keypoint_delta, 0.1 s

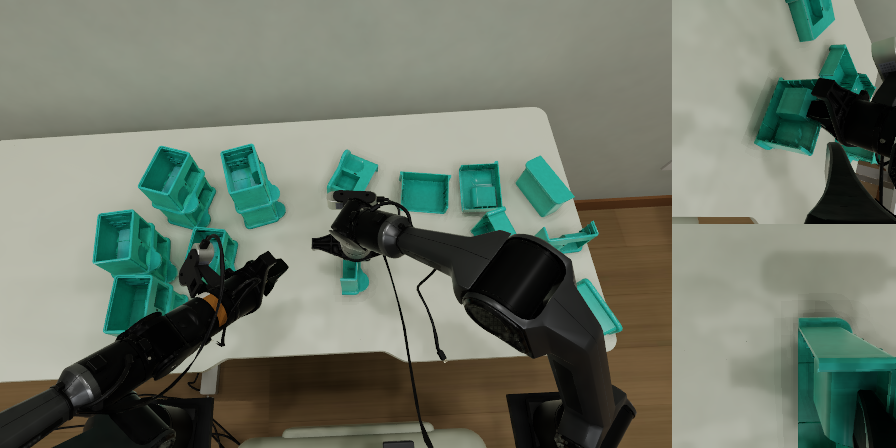R 12 776 284, 2 99 16, 100 -2 -4, 2. L -126 639 198, 52 61 60, 53 -78 33, 29. Camera 852, -4 91 40, 100 4 0

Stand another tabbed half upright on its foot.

R498504500504499503495499504 L499502499500499502495505498
